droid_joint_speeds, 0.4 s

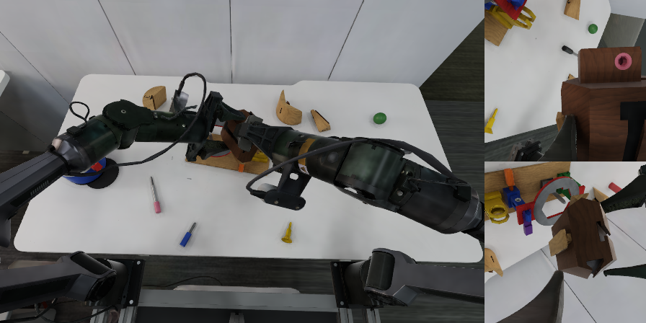R joints 64 70 -68 -29 50 -95, 227 -39 371, 59 46 -66, 1 82 57, 91. L joints -26 82 -56 -68 40 -13, 288 20 308, 29 -80 -52, 39 -40 83, 79. Camera -12 3 765, 44 -2 -90, 0 -100 2

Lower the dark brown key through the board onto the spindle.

[0.04, 0.02, 0.06, -0.11, 0.01, -0.06, 0.07, 0.00, 0.00, 0.00, 0.00, 0.00, 0.00, 0.62]
